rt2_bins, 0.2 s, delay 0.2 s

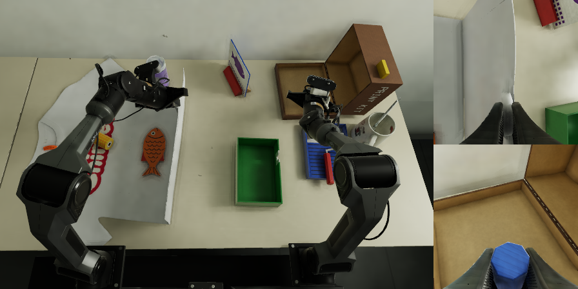R 515 -354 103, 81 -29 -51, -34 -94 -1, 28. L 437 94 169, 31 -46 -83, -5 -88 47, 9. Camera 2 -1 874, 39 -3 -92, -2 -100 3

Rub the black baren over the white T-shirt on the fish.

0 125 145 127 128 128 137 226 129 141 125 126 129 128 255
